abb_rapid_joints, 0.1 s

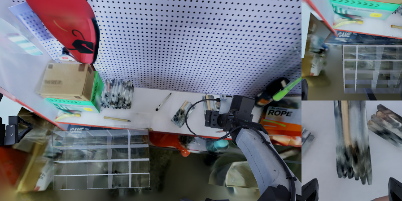R joints -19 88 52 -23 -6 -9, 355 -333 79, 53 -7 -85, -14 -99 0, 79. L joints 34 84 103 -87 15 31, 266 358 297, 45 -1 -89, 0 -100 1, 98. Camera 108 -30 706, 48 -2 -88, -5 -100 0
T_ROB_R: MoveAbsJ [-19.0,87.6,51.9,-22.7,-5.9,-9.4], vmax, fine, tool0;
T_ROB_R: g_MoveTo 79.1;
T_ROB_L: MoveAbsJ [34.4,83.8,103.4,-87.4,15.3,31.1], vmax, fine, tool0;
T_ROB_L: g_MoveTo 98.2;

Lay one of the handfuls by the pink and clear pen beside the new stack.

T_ROB_R: MoveAbsJ [-20.2,88.1,50.8,-19.1,-8.5,-13.0], vmax, fine, tool0;
T_ROB_R: g_MoveTo 79.7;
